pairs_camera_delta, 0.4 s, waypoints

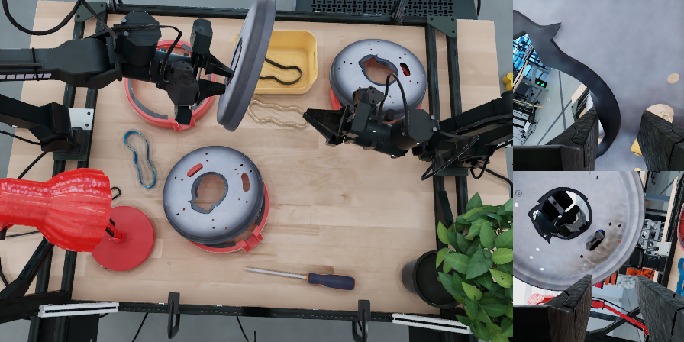R 105 -108 821, -95 -30 -6, -8 6 100, 31. L -46 -165 781, 94 13 33, -31 75 58, 23. Camera 1012, 1 -22 -98

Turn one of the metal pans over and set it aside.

R: position x=+0 y=+0 z=+0 grip=-1 | L: position x=+39 y=+38 z=-37 rotation rx=-2.2 ry=+22.4 rz=+2.6 grip=-23
